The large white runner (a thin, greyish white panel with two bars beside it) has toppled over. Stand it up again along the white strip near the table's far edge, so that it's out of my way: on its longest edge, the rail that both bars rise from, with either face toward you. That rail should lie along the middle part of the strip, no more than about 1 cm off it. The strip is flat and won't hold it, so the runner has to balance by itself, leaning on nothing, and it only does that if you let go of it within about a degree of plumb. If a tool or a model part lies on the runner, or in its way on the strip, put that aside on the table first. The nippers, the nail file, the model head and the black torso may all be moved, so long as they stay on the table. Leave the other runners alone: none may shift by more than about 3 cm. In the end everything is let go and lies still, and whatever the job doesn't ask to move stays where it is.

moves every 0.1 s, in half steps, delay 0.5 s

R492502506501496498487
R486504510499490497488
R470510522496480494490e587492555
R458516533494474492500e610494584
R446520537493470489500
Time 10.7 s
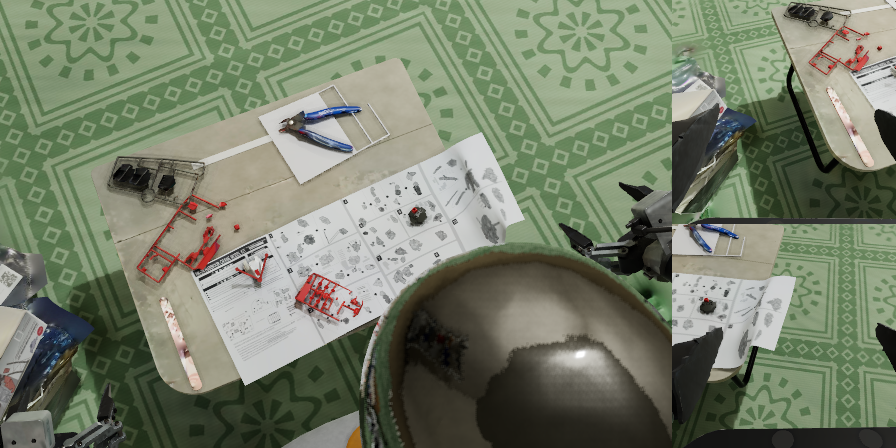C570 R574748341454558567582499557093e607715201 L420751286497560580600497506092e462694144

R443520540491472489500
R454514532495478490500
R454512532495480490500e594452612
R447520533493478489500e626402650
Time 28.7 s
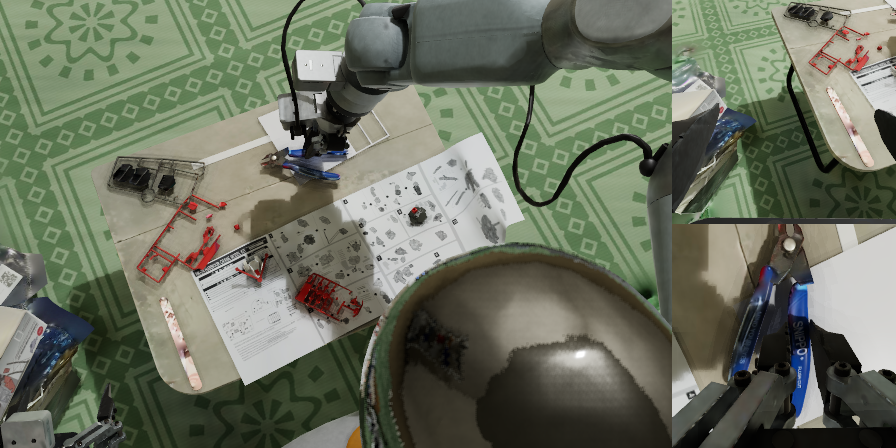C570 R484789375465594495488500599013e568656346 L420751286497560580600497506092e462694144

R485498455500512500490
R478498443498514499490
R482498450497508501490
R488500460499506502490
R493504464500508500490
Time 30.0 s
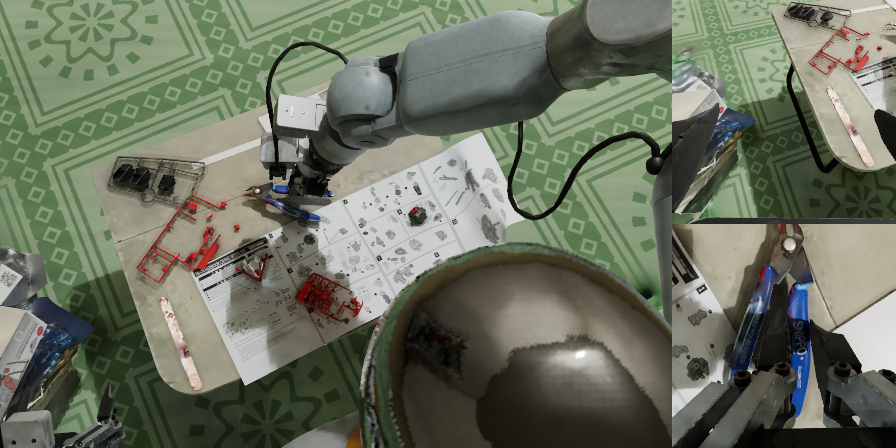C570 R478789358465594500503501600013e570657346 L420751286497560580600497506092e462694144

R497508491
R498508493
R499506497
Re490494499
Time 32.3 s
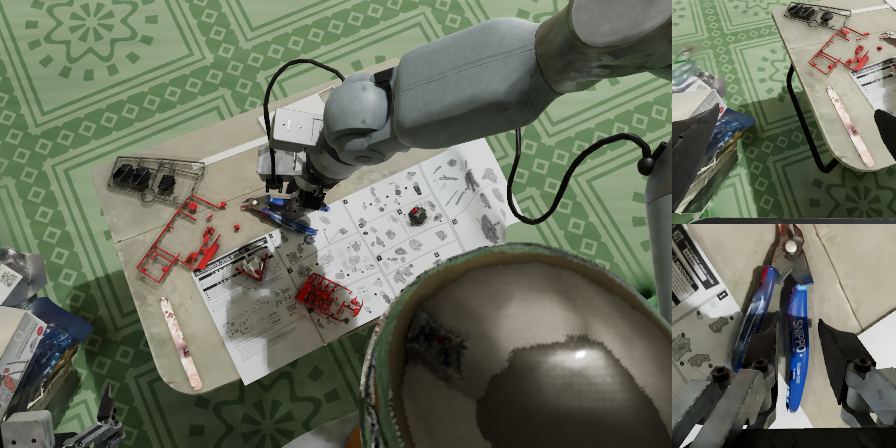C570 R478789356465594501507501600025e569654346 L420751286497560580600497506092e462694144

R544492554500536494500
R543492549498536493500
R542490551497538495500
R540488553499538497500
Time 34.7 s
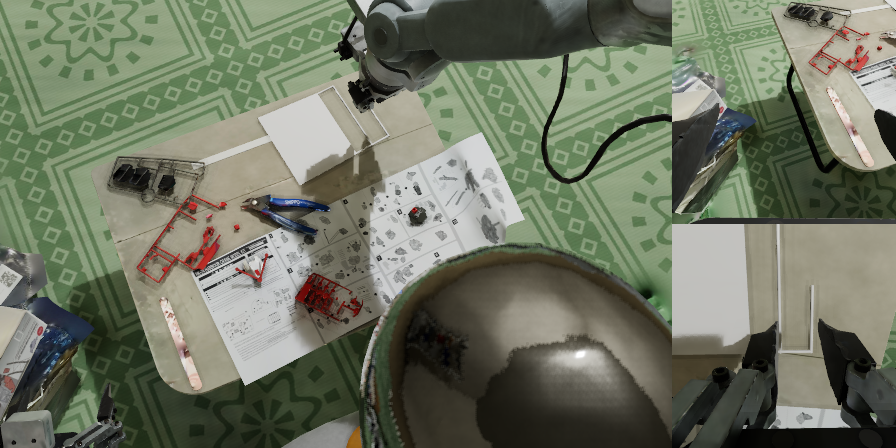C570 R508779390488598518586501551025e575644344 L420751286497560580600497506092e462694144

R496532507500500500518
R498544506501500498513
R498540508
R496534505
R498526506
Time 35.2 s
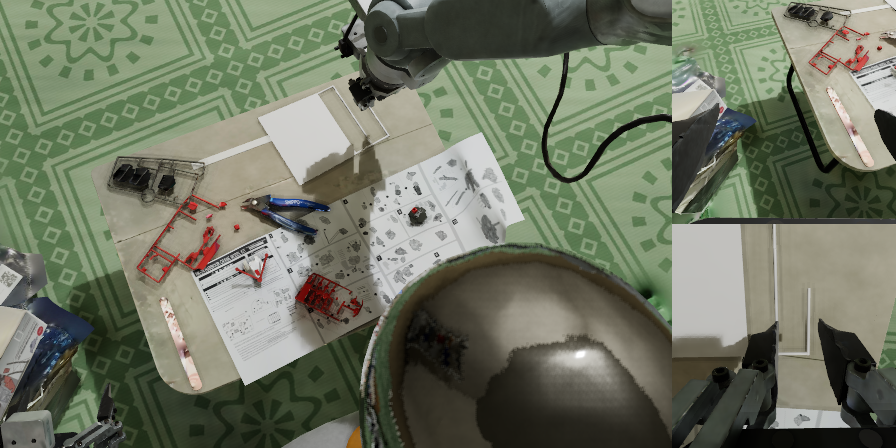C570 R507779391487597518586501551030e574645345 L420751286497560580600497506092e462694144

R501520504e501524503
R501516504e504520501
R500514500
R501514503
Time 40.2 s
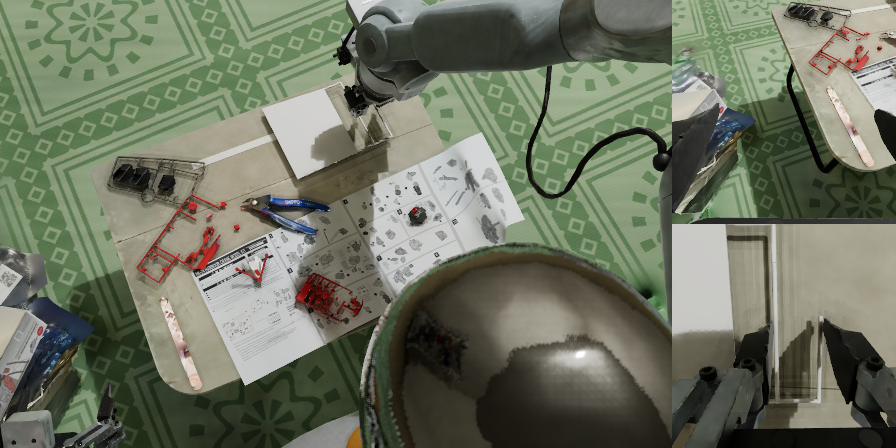C570 R508789393491598520592501539032e573654346 L420751286497560580600497506092e462694144

R511504485500534500490e540558494
R508506482499538504490
R504504482499536502490
R509502484500536500490e520548492
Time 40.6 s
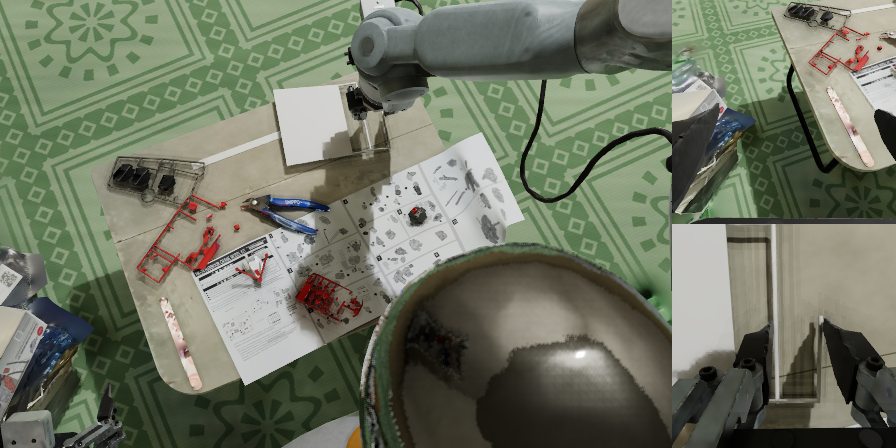C570 R511789390497598521599501512032e579660346 L420751286497560580600497506092e462694144

R509504484500536500490e525560489
R509508480497536503490
R507504483499536502490
R511502487500536500490e514546488
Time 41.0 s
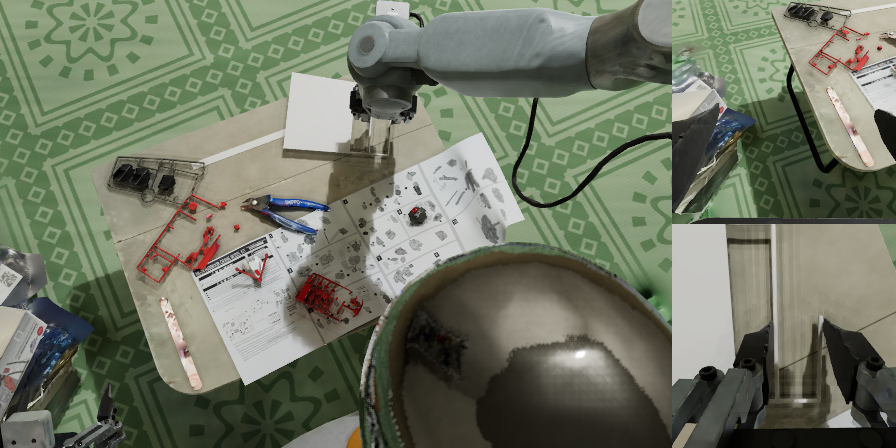C570 R514789388502598522599501485032e583668345 L420751286497560580600497506092e462694144

R511504485500536500490e516558484
R508508482497536503490
R508506488499528502490
R506504496500520500490e506540487
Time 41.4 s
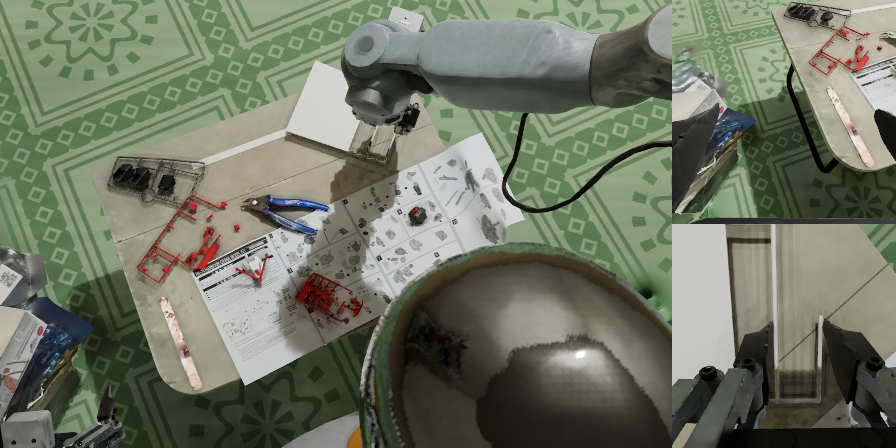C570 R516789385508597521591501459032e586676343 L420751286497560580600497506092e462694144

R506508494500514500490e507548483
R503514490499514502490
R504512495500510500490
R501510498
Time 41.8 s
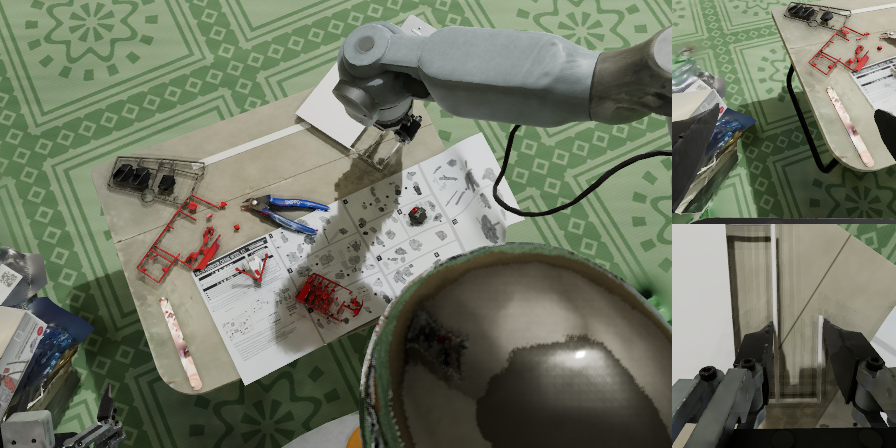C570 R519790383512598518579501439032e588684341 L420751286497560580600497506092e462694144

R499508497e499528489
R497506497e501526490
R496506494
R496504499
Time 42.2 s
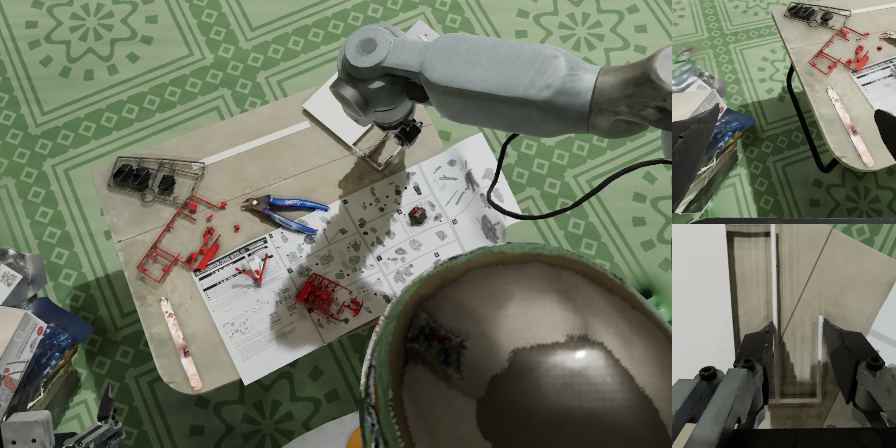C570 R520791382514598517573501432032e589689339 L420751286497560580600497506092e462694144

R497502497
R497502497
R497502497
R499502497
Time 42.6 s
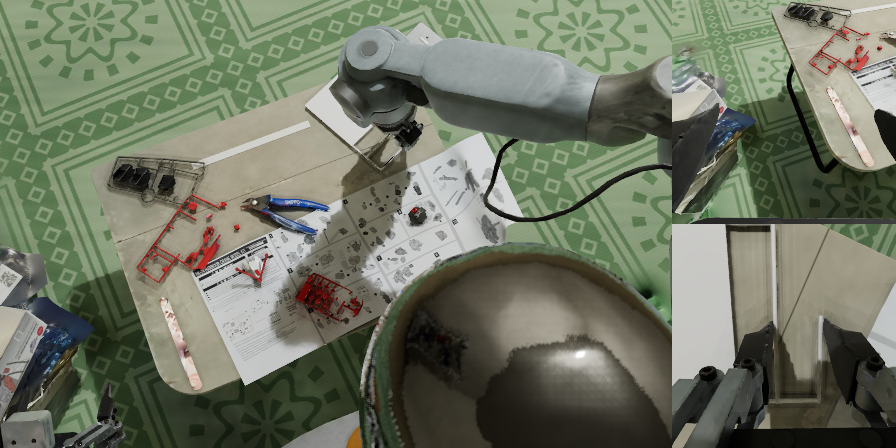C570 R520792382514598517573501431032e589692338 L420751286497560580600497506092e462694144

R499502497
R499502497
R499502497
R499502497
R498502499
hold
hold
R498502499500500500514
R498502499500500500512
R498500499500500500510
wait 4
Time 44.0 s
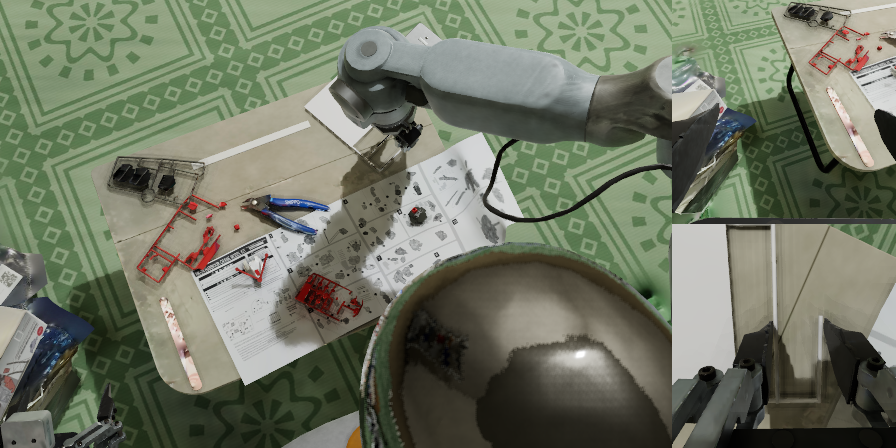C570 R520792381514598517573501431040e589692338 L420751286497560580600497506092e462694144

R500500500494500504500
R500500500491500510500
R506500502484502516500
R508500501476502522500e532530479
R509498505476502524500e528540473
R508502502474504523500
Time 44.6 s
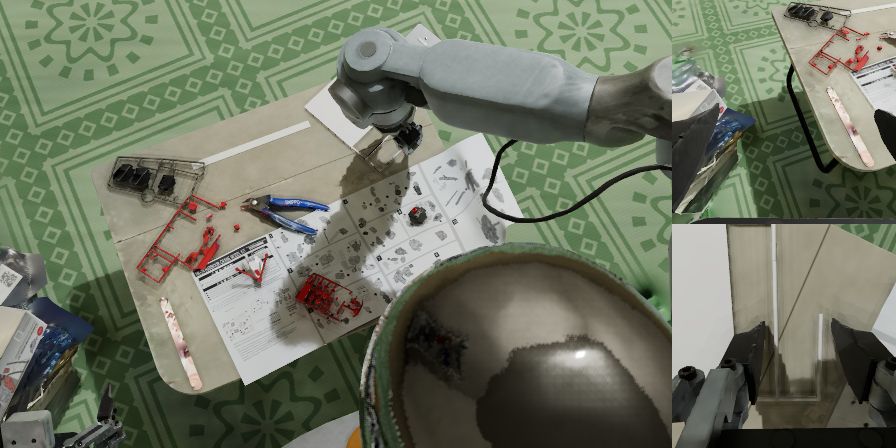C570 R519792381513598515573501432042e590693337 L420751286497560580600497506092e462694144

R506500500474502523500
R509500505476502522500e504534480
R511506506485504514500e497540478
R502512501491504510500
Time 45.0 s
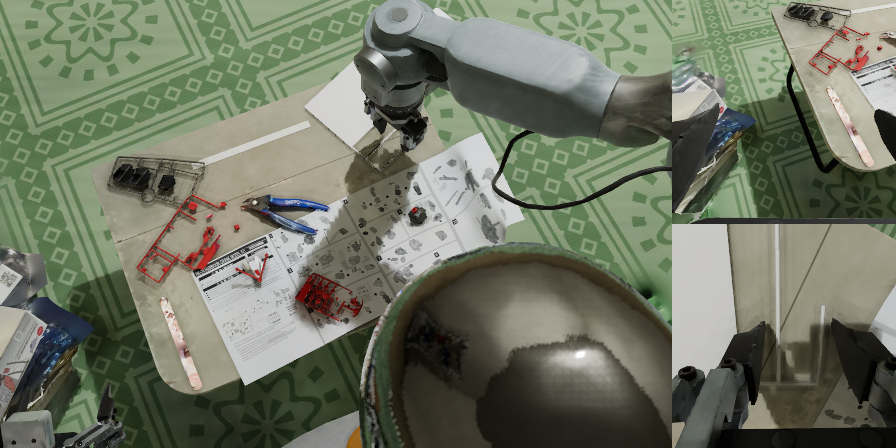C570 R519792381498600501574502432042e593696335 L420751286497560580600497506092e462694144

R497508497494500504500
R501506498e489526488
R501506498e494524487
R497506495
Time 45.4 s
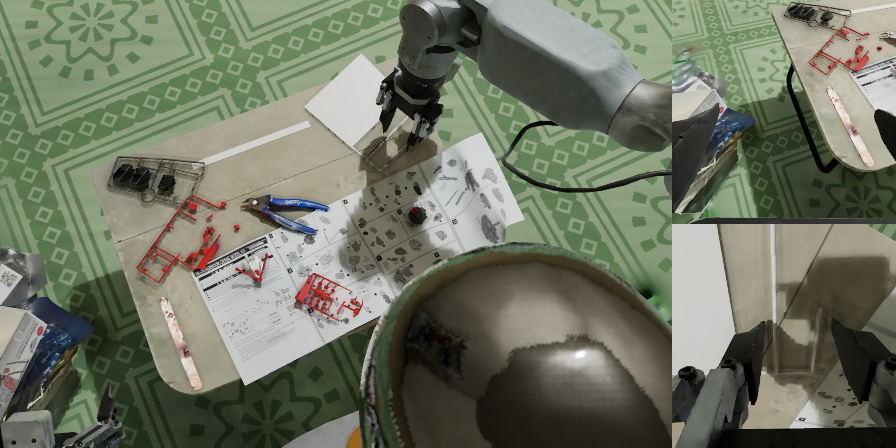C570 R520792381484598485573501431042e595701332 L420751286497560580600497506092e462694144

R501504496
R501504496
R501506496
R501506496
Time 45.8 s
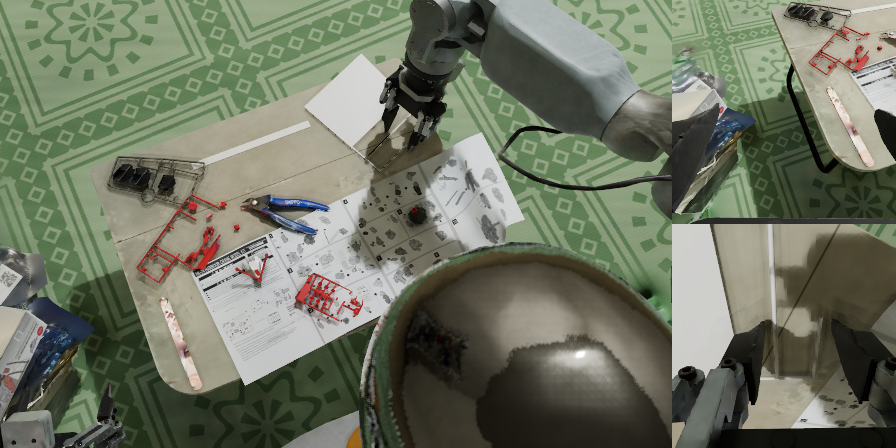C570 R519793381482597483572501431042e594705330 L420751286497560580600497506092e462694144

R501504496
R501504496
R501506496
R501506496
R501504496
R502504494
R502506494
R501506496500500500460
R501504496500500500460
R504504495498500499468
R504504495498500499469
R505504497498500499469
R505504497498500499469
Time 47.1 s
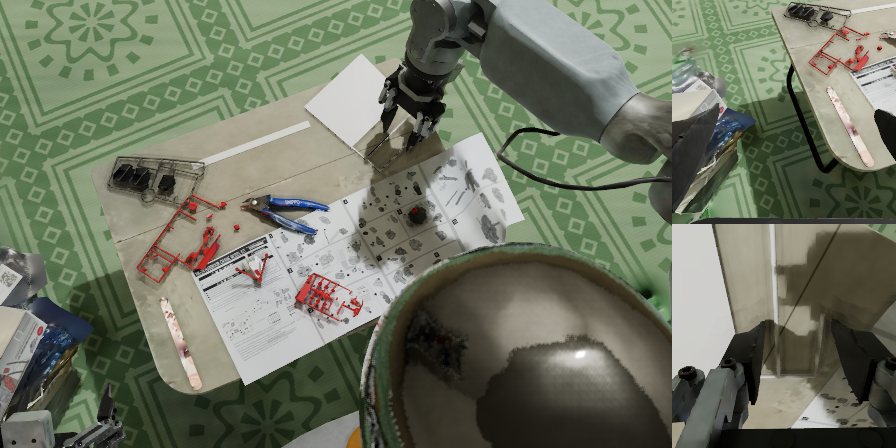C570 R519793381482597483572502431033e593706329 L420751286497560580600497506092e462694144

R505504497
R503504497
R503504497
R503504497
R503504497
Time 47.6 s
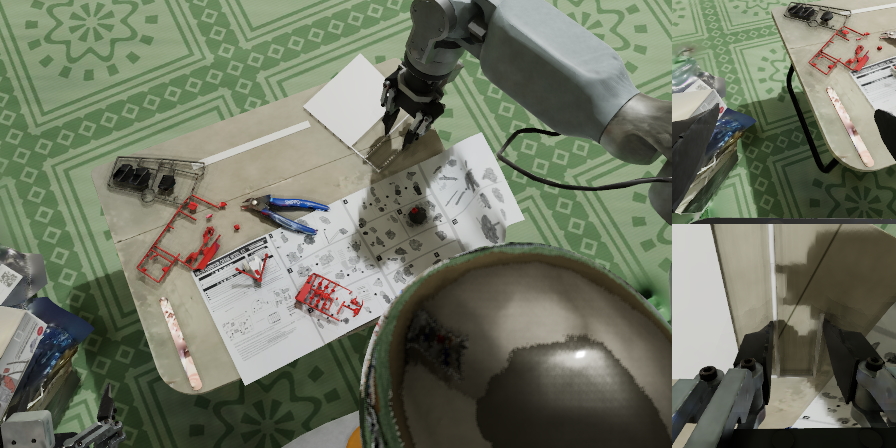C570 R519793381481597483572502431032e593706329 L420751286497560580600497506092e462694144

R503504497
R503504497
R503504497
R503504497
R503504497
R503504497
R503504497
R503504497
R503490497
R503474497
R502462501
R498454508e504506495
R495468509e500510494
R488486505
R492494499
R495494503
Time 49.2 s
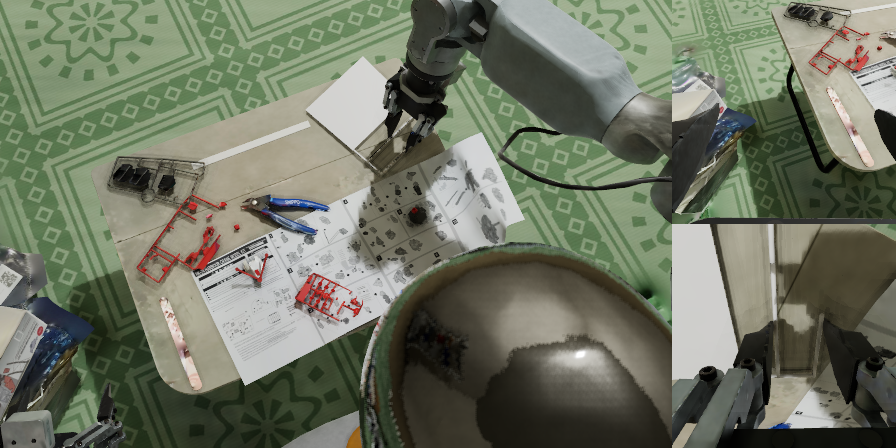C570 R520791379483597481573500431032e594706329 L420751286497560580600497506092e462694144

R497494503
R497494503
R497494503
R496494505
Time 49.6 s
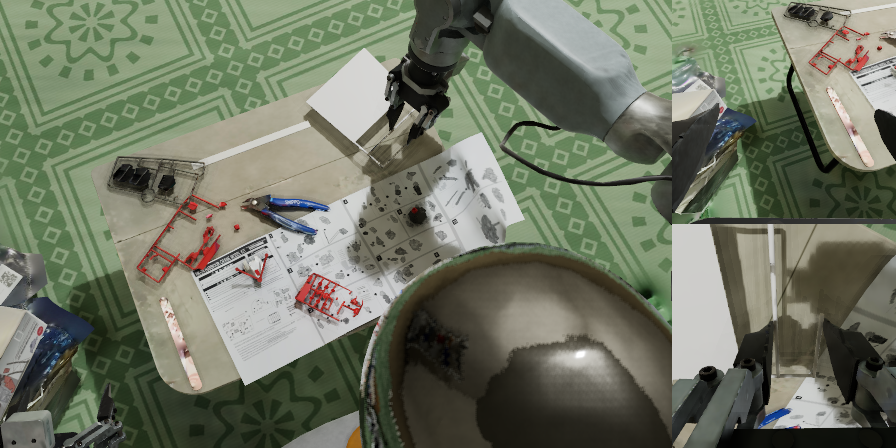C570 R520787380482597482572500431032e594706329 L420751286497560580600497506092e462694144

R496494505
R497496503
R497496503
R497496503
R497496503
R497496503
R496488505504500501490
R494482506508498501490
R489476509516494501490
R482472509521490500490
R475476505528486498490
R468480507532484498490
R466482502533480496490
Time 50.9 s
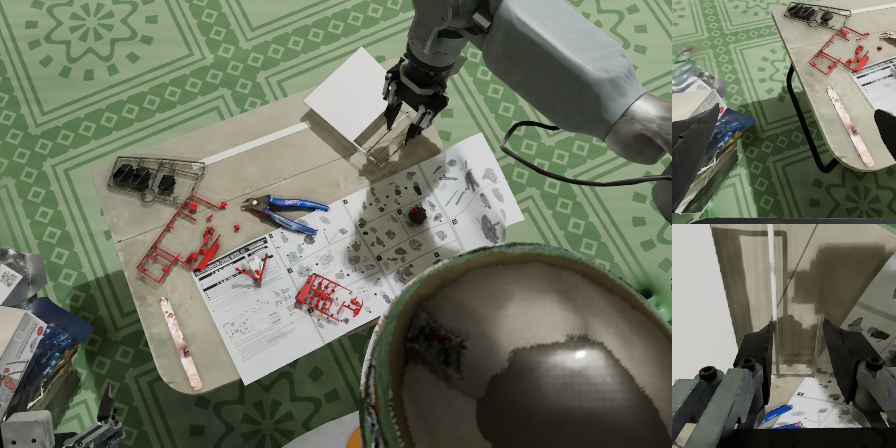C570 R519785381482597484573502431032e595706329 L420751286497560580600497506092e462694144

R465484504533480494490
R466484502532480491490
R464484501532478491490
R460482500532478493490e499474516
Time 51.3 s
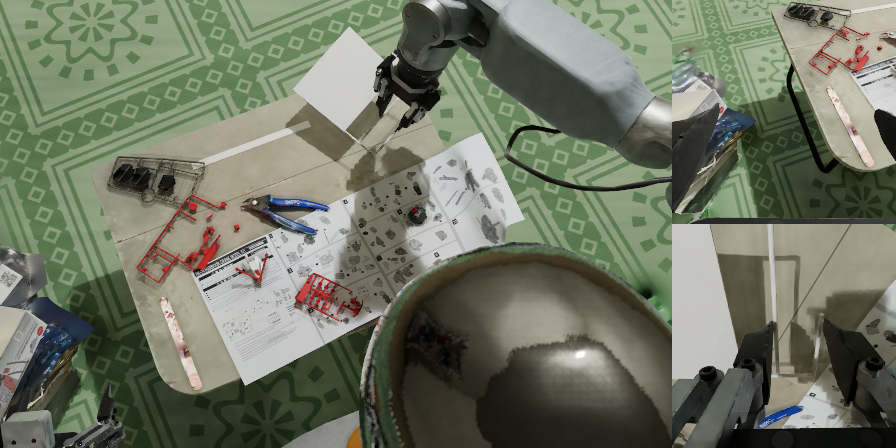C570 R514780384483599502578515439032e598705328 L420751286497560580600497506092e462694144

R461482498532480493490e498472518
R471482505535480490490
R468486500532480491490
R464488495532478493490
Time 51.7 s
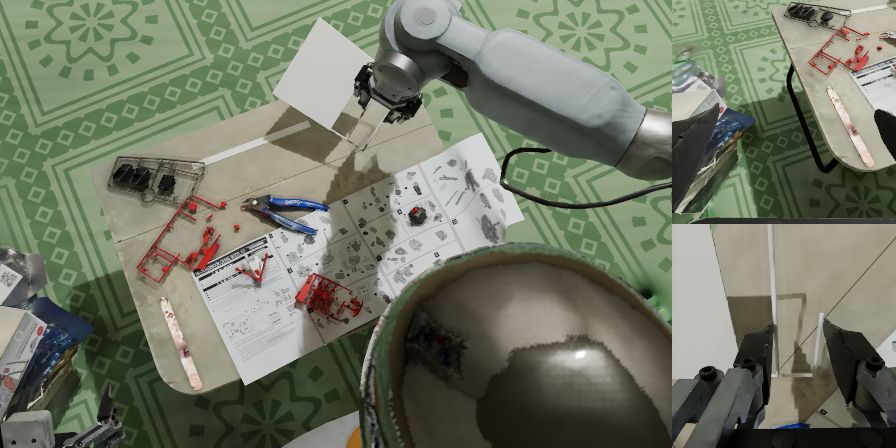C570 R509777386488596525587522455032e598704329 L420751286497560580600497506092e462694144

R464488495532478493490
R466492493532480493490
R466492495532480493490e485494508
R468494494532480493490e485494508
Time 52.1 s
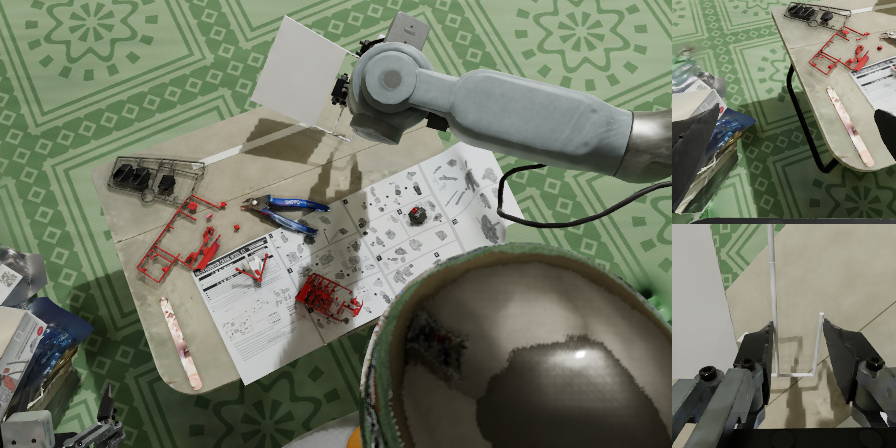C570 R502773387488588546593526474032e597702331 L420751286497560580600497506092e462694144

R470492497532480491490
R469496492532480491490
R468498494532480493490
R473502493532482493490
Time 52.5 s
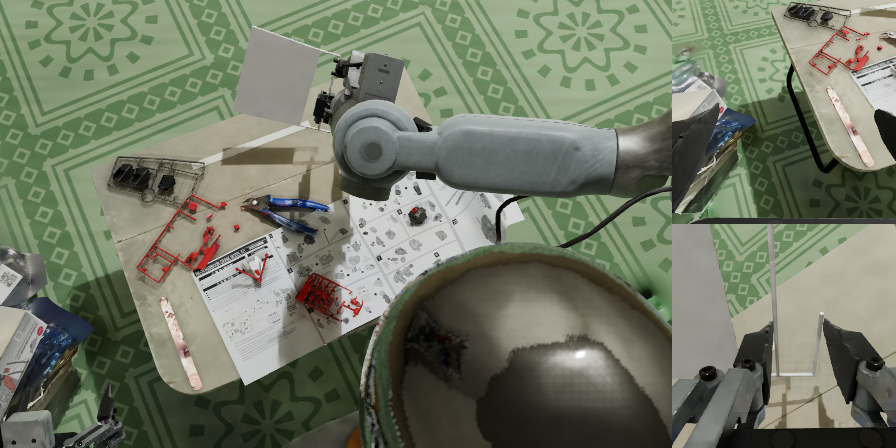C570 R495770388485576564597525493032e595702331 L420751286497560580600497506092e462694144

R475506492532482493490
R475510492530482493490
R477510495530482491490e492526487
R478514495530482493490e493530483
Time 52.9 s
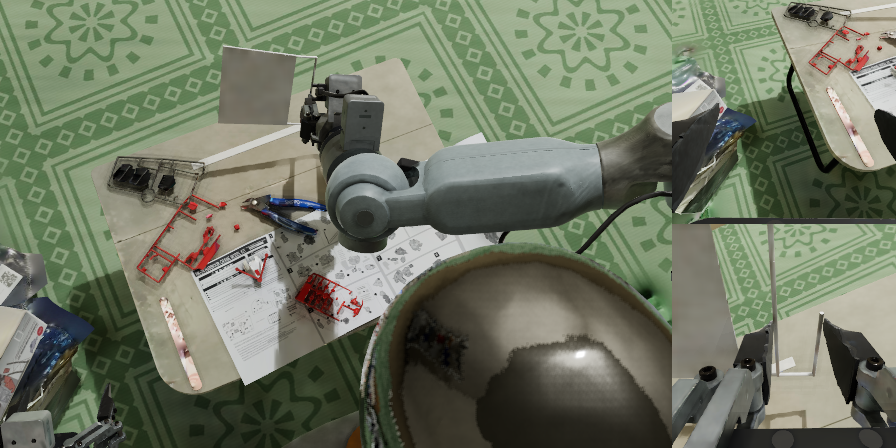C570 R490768388479560577597520511032e593702332 L420751286497560580600497506092e462694144

R483524493527484494490
R490532497519490493490
R492534498510494495490
R494528498507496498490
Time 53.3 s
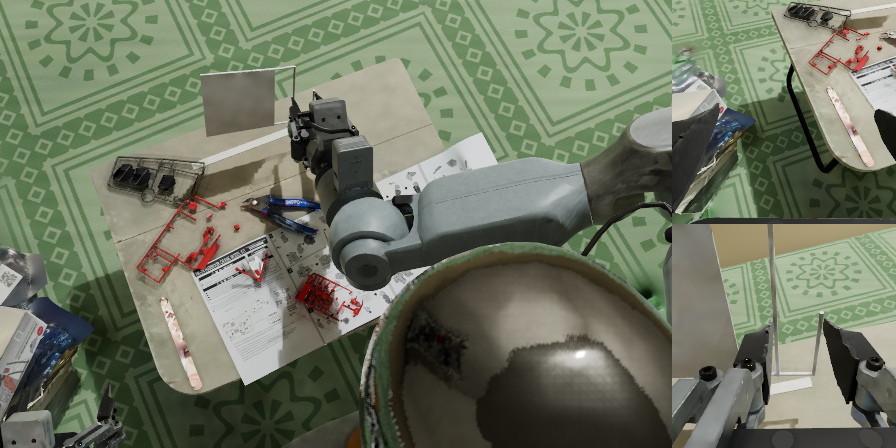C570 R483766388469539587595510530032e590705331 L420751286497560580600497506092e462694144

R498518499e500518487
R500516500e502516486
R500514500
R502514501
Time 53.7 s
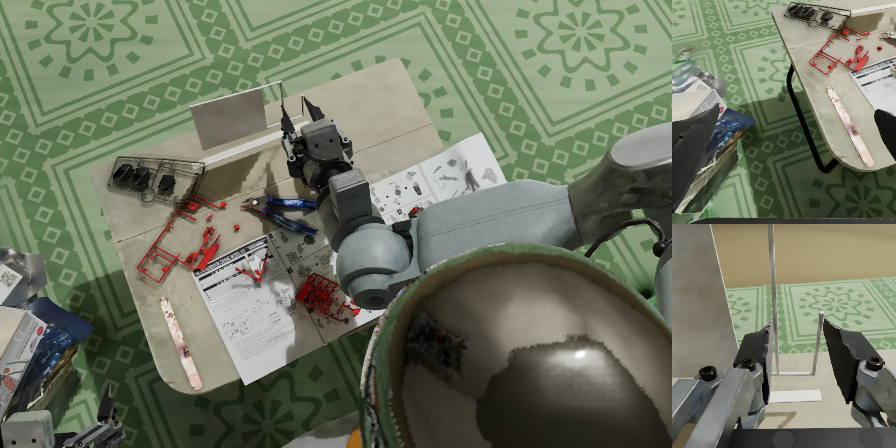C570 R480771387463527589592502538032e588710329 L420751286497560580600497506092e462694144

R498512499
R498512499
R498508499
R498508499
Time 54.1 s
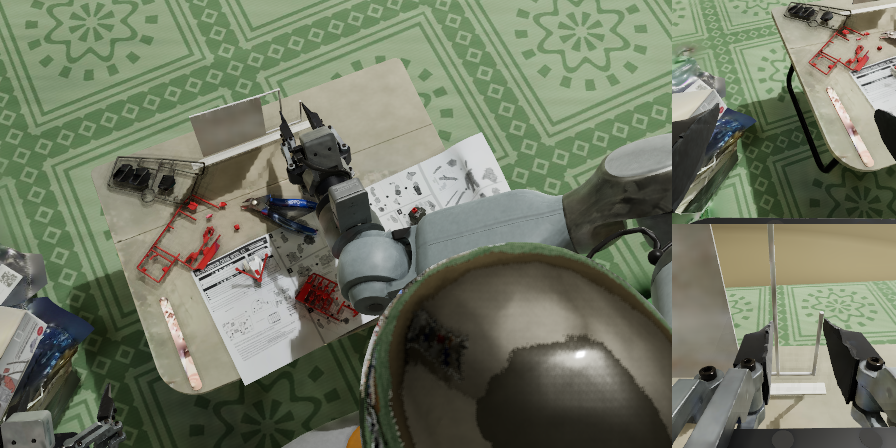C570 R480774387462526589592501539032e587712327 L420751286497560580600497506092e462694144

R498508499
R499506497
R499502497
hold
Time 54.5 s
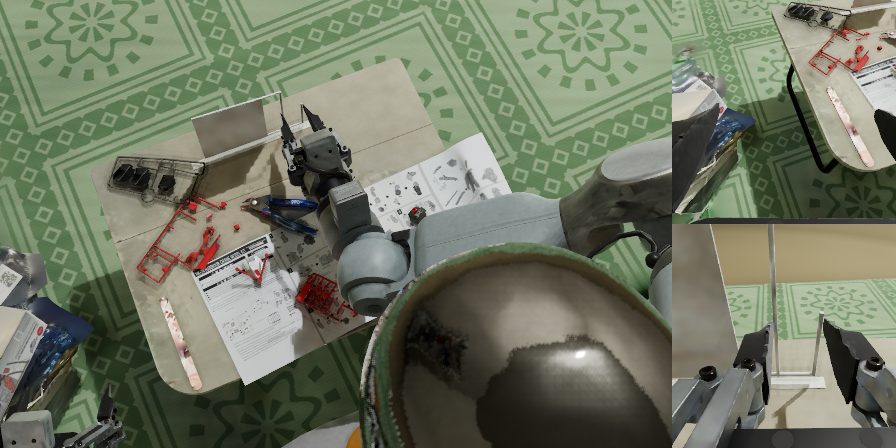C570 R480776387462526589592501539032e587713326 L420751286497560580600497506092e462694144

hold
R499502497
R499504497
R499506497
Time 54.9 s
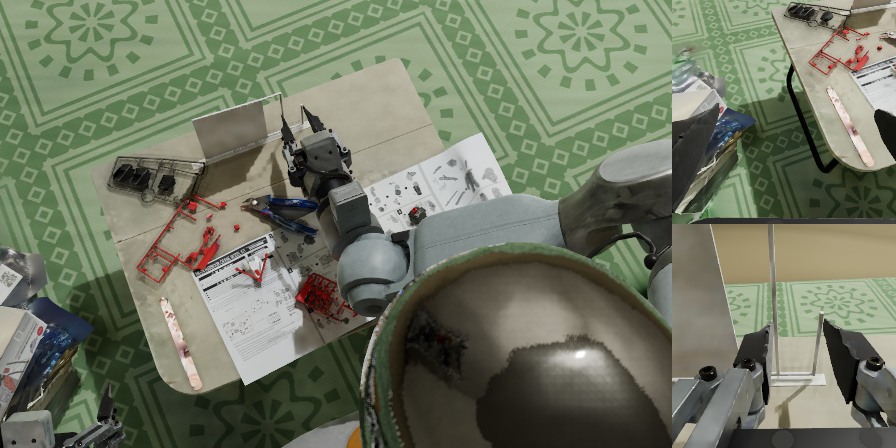C570 R480777387462526589592501539032e586714326 L420751286497560580600497506092e462694144

R501504498
hold
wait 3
R500500500500500500514
R500500500500500500514
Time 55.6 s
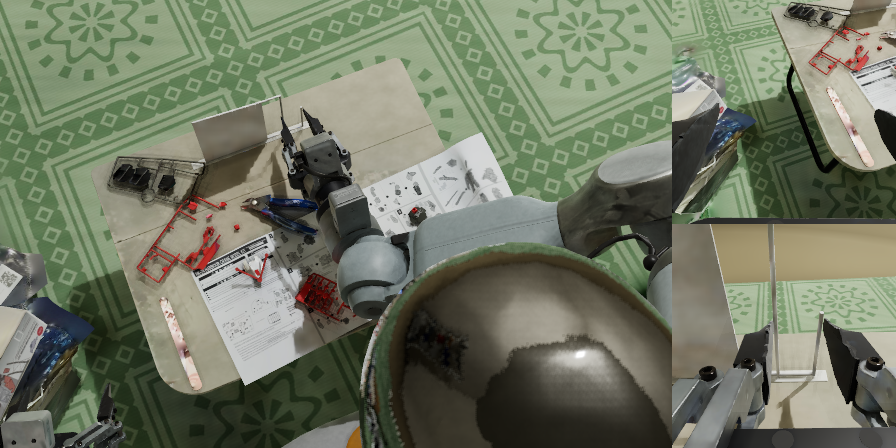C570 R480778386462526589592501539032e586714326 L420751286497560580600497506092e462694144

R500500500500500500512
R500500500500500500505
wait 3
R502500494
R506498487
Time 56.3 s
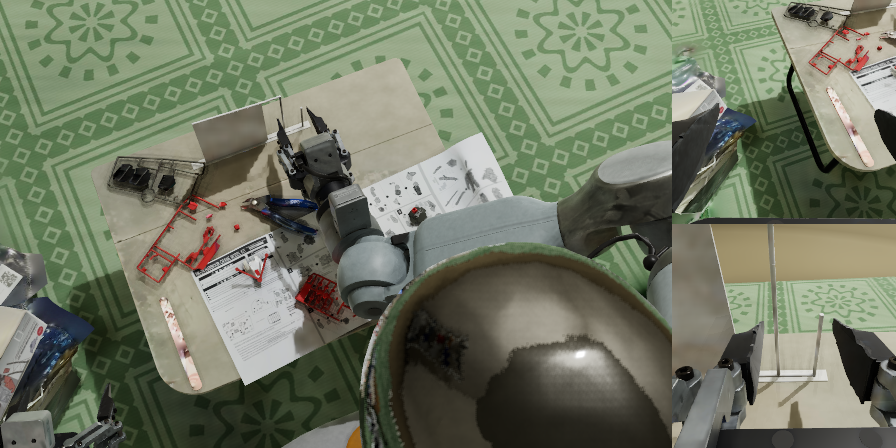C570 R480778386462526589592501539044e586714326 L420751286497560580600497506092e462694144

R514490471
R522482459
R512488470
R509488473e524510485
R515484473e528514479
R517488472
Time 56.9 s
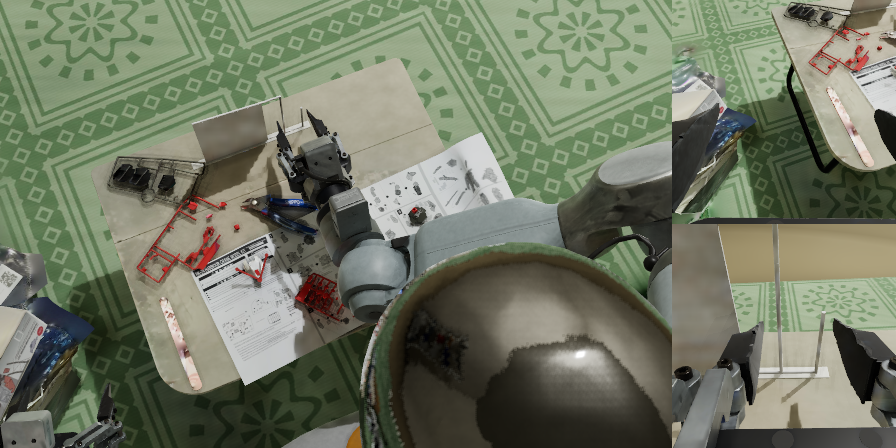C570 R481777384462525589592501539044e587714325 L420751286497560580600497506092e462694144

R511486478
R509486484
R507492490e516510484
R509492484e521514480
